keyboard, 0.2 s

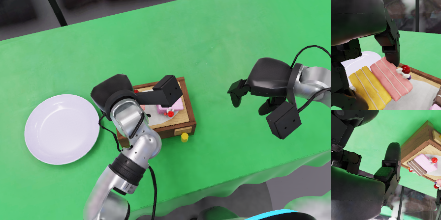R 189 595 269, -11 99 -5, -95 -9 29, 44, tips 13 54 133, 12 106 128, -32 41 64. L -84 625 284, 5 100 5, 33 3 -94, 66, tips -1 -44 124, 1 -119 133, -39 -44 57. Camera 771, 0 92 40, 100 0 0

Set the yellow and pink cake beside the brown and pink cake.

R> z6 L> d9 f4 w12 q4 x24
